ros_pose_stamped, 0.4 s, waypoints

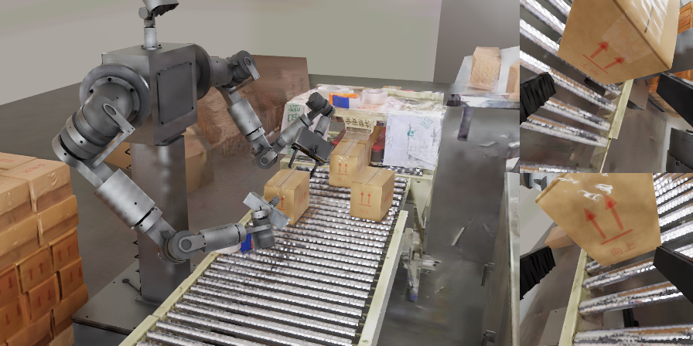R 331 124 89, -17 92 -35, 87 -3 -50, 96. L 347 447 134, -21 -69 -69, -76 -33 56, 96. Camera 937 -1678 925, -32 88 -34, 94 34 0
right_pose: {position: {x: 0.3312, y: 0.1238, z: 0.0892}, orientation: {x: -0.679, y: -0.463, z: -0.227, w: 0.522}}
right_gripper: {position: 0.0960}
left_pose: {position: {x: 0.3472, y: 0.4474, z: 0.1343}, orientation: {x: 0.813, y: -0.431, z: 0.074, w: 0.384}}
left_gripper: {position: 0.0956}

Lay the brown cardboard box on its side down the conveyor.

right_pose: {position: {x: 0.3313, y: 0.1359, z: 0.0842}, orientation: {x: -0.680, y: -0.462, z: -0.227, w: 0.522}}
right_gripper: {position: 0.0622}
left_pose: {position: {x: 0.3478, y: 0.4408, z: 0.1117}, orientation: {x: 0.813, y: -0.431, z: 0.075, w: 0.384}}
left_gripper: {position: 0.0129}
